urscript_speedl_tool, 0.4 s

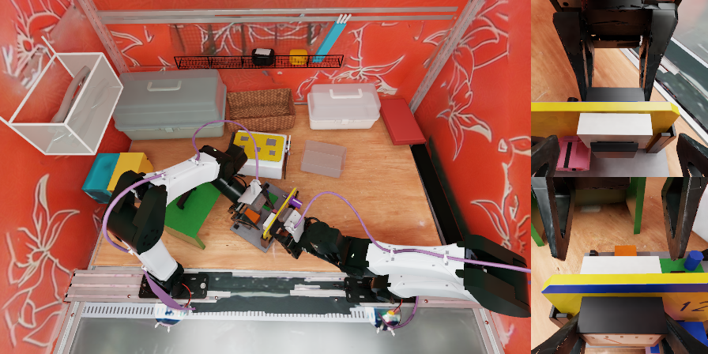R 22 742 265, -75 44 50, 56 0 83, 46. L -21 717 291, 71 51 -48, -55 -2 -83, 75. Camera 845, -2 86 51, 100 2 0

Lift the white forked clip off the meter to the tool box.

speedl(in_tool([0.000, 0.000, 0.000, 0.00, 0.00, 0.00]), a=5) # right
rq_move(254) # right
speedl(in_tool([0.006, -0.001, -0.002, 0.01, 0.00, 0.03]), a=5) # left
rq_move(47) # left
